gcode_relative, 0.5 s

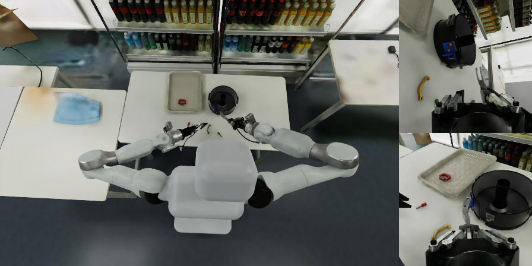R 448 -133 142, 50 55 -67, 67 -74 -10, 8. L 402 9 160, 50 -78 -37, 6 -39 92, 33. Camera -42 17 1303, 32 2 -95, 3 -100 -1

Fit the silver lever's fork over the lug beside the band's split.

T1 G91 G1 X7.5 Y-24.9 Z-52.6 A-2.1 B-3.9 C-4.7 S0.0
T2 G91 G1 X4.9 Y-8.0 Z-9.5 A6.2 B-7.8 C-4.2 S32.9
